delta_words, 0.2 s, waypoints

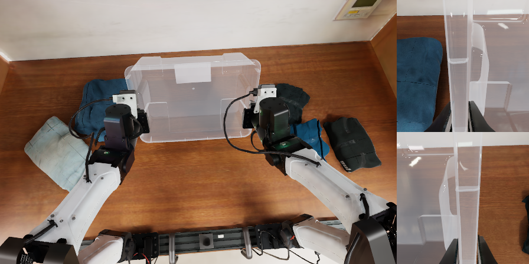R 176 628 340, -7 54 84, 100 2 7, 13. L -198 625 318, -6 54 84, 100 0 6, 12. Camera 792, 0 93 36, 100 0 0

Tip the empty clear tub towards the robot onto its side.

R left 1 down 2 away 2 tipaway 13 ccw 1 close 13 L left 3 down 6 near 7 tipaway 12 ccw 1 tipleft 1 close 12
